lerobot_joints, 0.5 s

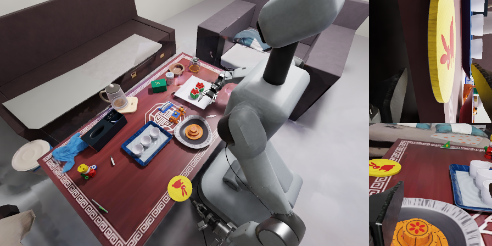R joints -54 36 -7 85 45 31 -71, 319 -92 213, -3 99 -10, 99 5 13, 67. L joints -59 69 145 -60 -101 14 75, 16 395 14, 96 -10 -25, 24 -2 97, 49. Camera -49 535 1035, 36 -43 -83, -76 -65 0
{"right_j1.pos": -53.7, "right_j2.pos": 36.0, "right_j3.pos": -6.8, "right_j4.pos": 85.2, "right_j5.pos": 45.3, "right_j6.pos": 30.7, "right_j7.pos": -71.4, "right_grip.pos": 67, "left_j1.pos": -58.8, "left_j2.pos": 69.5, "left_j3.pos": 145.1, "left_j4.pos": -60.3, "left_j5.pos": -101.1, "left_j6.pos": 14.1, "left_j7.pos": 74.7, "left_grip.pos": 49}

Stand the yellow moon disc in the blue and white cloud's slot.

{"right_j1.pos": -53.7, "right_j2.pos": 36.0, "right_j3.pos": -6.8, "right_j4.pos": 85.2, "right_j5.pos": 45.3, "right_j6.pos": 30.7, "right_j7.pos": -71.4, "right_grip.pos": 68, "left_j1.pos": -61.0, "left_j2.pos": 70.5, "left_j3.pos": 143.3, "left_j4.pos": -62.4, "left_j5.pos": -99.9, "left_j6.pos": 14.7, "left_j7.pos": 70.8, "left_grip.pos": 48}
